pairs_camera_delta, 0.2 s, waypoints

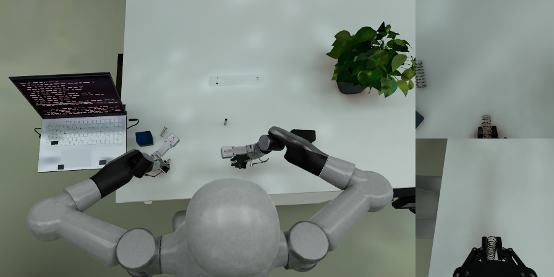R 116 104 1222, -48 34 81, -13 -94 31, 16. L -197 119 1292, 22 6 97, 74 64 -21, 16. Camera 1277, 1 -32 -95

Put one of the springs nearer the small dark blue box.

R: position x=-37 y=+9 z=+7 rotation rx=+0.8 ry=+1.8 rz=-7.5 grip=-16 | L: position x=+1 y=+1 z=+0 rotation rx=-0.3 ry=+0.4 rz=+0.0 grip=-16
